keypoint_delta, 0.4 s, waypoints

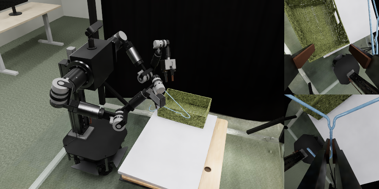R 108 1089 1425, 8 97 25, 58 16 -80, 4. L 221 1040 1726, 9 88 -47, -70 -28 -65, 74. Base. Camera 1326, 0 56 83, 100 0 0

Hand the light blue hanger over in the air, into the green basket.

R500500500503501496497499504 L475498355490489491504491474 B500500498
